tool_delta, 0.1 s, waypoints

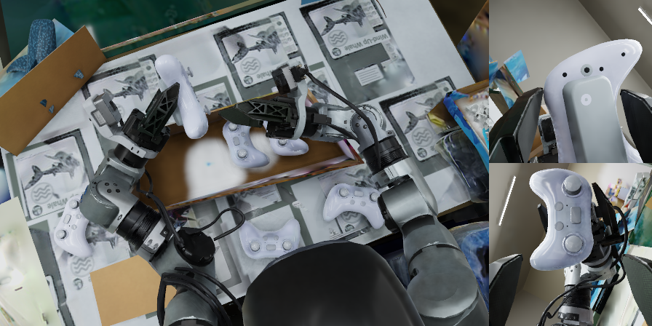R -14 535 231, -94 -34 -1, -34 91 25, 74. L -95 495 253, 57 -46 68, 13 -77 -63, 61. Camera 771, 0 96 27, 100 0 0

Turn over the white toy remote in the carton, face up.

R498493507502496498499 L502508507489506490460
